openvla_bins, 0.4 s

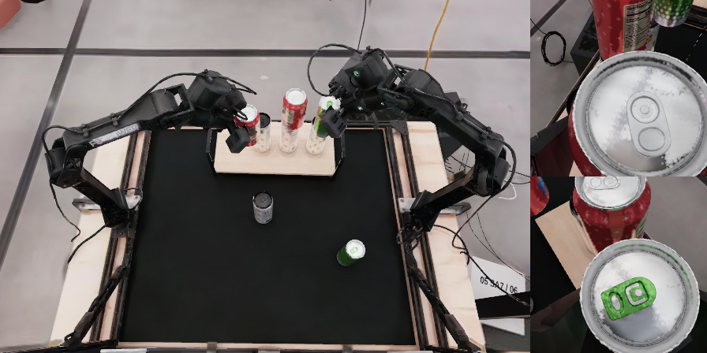R 165 -174 862, -51 -2 86, 59 -74 33, 53. L -46 -144 874, 68 -2 73, 42 83 -36, 65. Camera 1048, 0 -40 -92

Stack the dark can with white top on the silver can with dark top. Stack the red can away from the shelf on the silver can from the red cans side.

132 108 145 128 134 141 116 154 89 153 129 122 113 157
